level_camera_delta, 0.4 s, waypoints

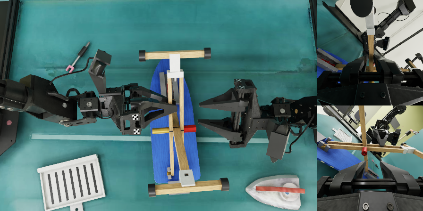R 90 663 166, -100 -2 -1, 1 -73 69, 32. L 13 623 176, 100 4 8, 9 -75 -66, 10. Camera 799, -1 96 27, 100 1 0

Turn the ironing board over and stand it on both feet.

R506511498504493498499 L502484500499500495490
